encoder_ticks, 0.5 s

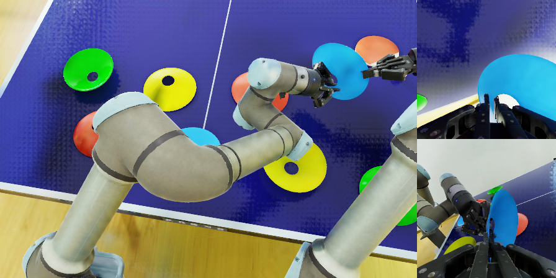R joints 51 -47 59 -41 -45 49, 633 -398 218, -4 94 -33, 89 -12 -44, 3. L joints 42 -44 80 -180 -109 45, 626 -320 161, 28 -78 -56, 90 1 43, 10. Camera -3 24 1023, 47 3 -88, 1 -100 -3
2629,1513,2721,1584,1535,2609,3,2525,1549,2959,-5,808,2561,10

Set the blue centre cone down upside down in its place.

2629,1514,2721,1585,1535,2609,30,2549,1559,2890,138,721,2607,0
